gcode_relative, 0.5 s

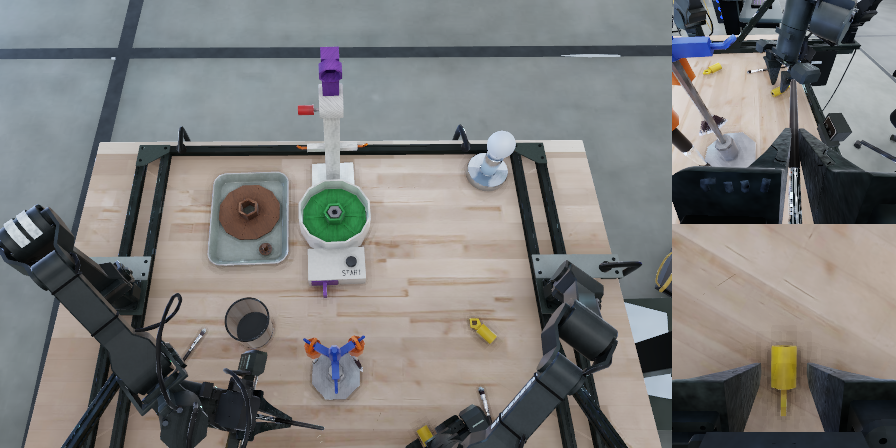R -278 -162 35, 24 13 -96, 49 -87 1, 38. L -257 95 188, -15 -87 -48, -99 17 0, 6. Camera -294 4 1020, 42 1 -91, 0 -100 -1

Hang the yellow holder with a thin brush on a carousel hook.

T1 G91 G1 X-0.3 Y-0.8 Z-11.1 A-0.3 B-0.2 C-0.1 S38.8
T2 G91 G1 X0.0 Y0.0 Z0.0 A0.0 B0.0 C0.0 S0.0
